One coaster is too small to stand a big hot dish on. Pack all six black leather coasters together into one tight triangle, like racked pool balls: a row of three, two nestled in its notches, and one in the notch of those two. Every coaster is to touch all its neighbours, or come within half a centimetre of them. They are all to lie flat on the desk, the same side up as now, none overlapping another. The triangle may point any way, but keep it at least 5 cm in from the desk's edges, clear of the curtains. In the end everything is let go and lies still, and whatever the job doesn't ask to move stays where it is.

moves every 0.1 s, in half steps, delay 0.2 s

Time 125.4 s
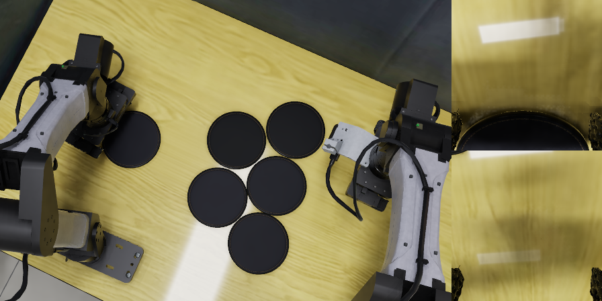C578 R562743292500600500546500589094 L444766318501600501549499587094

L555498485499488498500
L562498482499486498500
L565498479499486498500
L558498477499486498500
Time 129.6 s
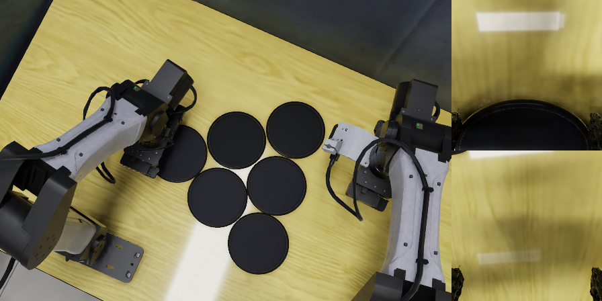C578 R562743292500600500546500589094 L467766309501600500540499592094

L473498518501506502500
L488470523506510498500
L499444529511508495500
L497420523509516496500
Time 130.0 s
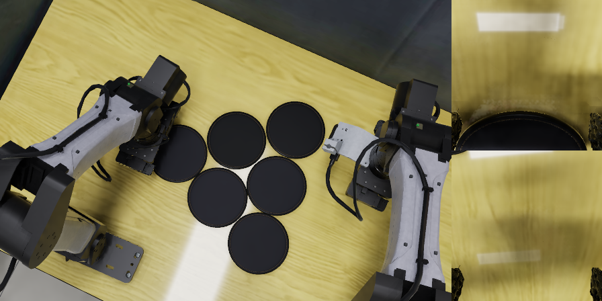C578 R562743292500600500546500589094 L464765310501600500539500592094

L488406512506524498500
L472408497497526503500
L461412486492526506500
L468440486492520506500
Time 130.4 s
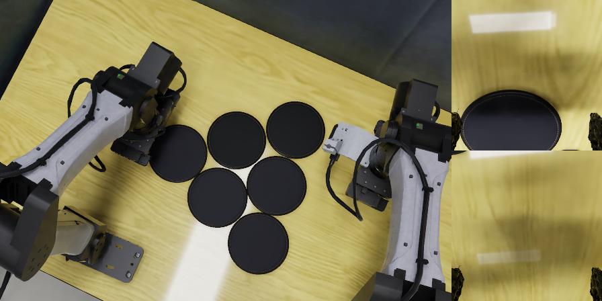C578 R562743292500600500546500589094 L464753314503600504545495589094

L477466486493514505500
L486486488495510504500
L490490498498508501500
L493490505502506499500
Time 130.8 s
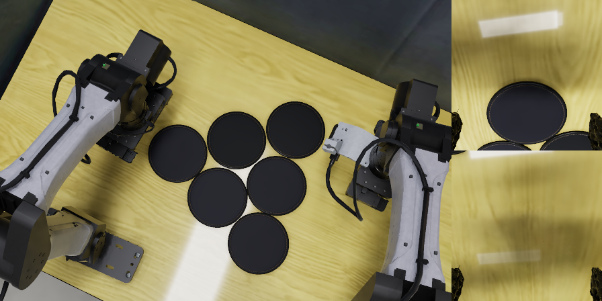C578 R562743292500600500546500589094 L461747312500600499550500586094

L497490508504506498500
L497490508
L499490507
L500494504
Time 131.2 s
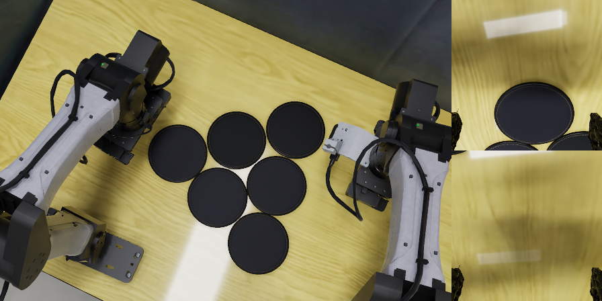C578 R562743292500600500546500589094 L460746311500600499553501585094

L501496502
L501500502
hold
hold
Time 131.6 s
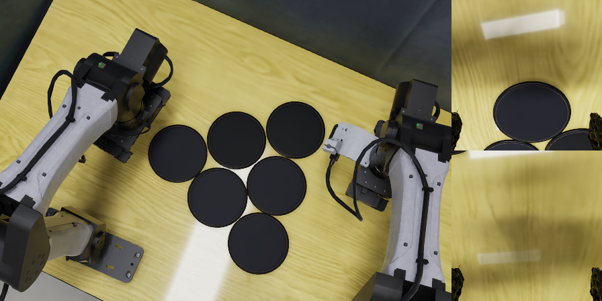C578 R562743292500600500546500589094 L460745312501600500553500585094

hold
hold
hold
hold
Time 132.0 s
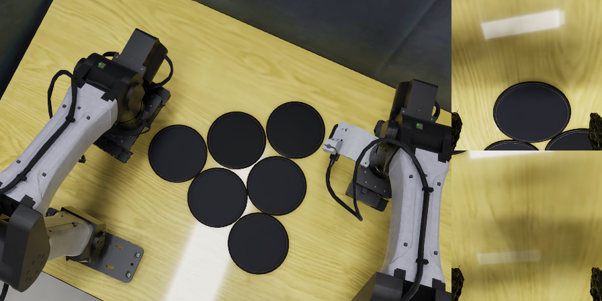C578 R562743292500600500546500589094 L460745312501600500553500585094

hold
hold
hold
hold
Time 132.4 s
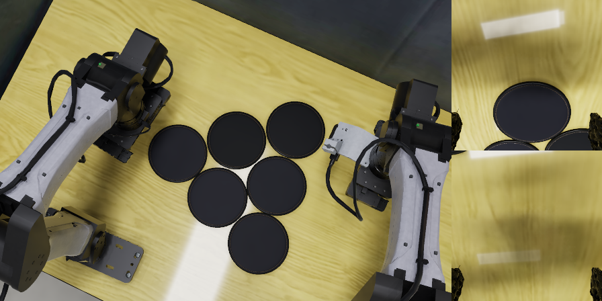C578 R562743292500600500546500589094 L460745312501600500553500585094

hold
hold
hold
hold
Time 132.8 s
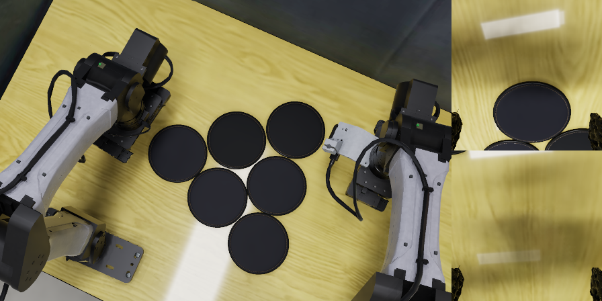C578 R562743292500600500546500589094 L460745312501600500553500585094

done
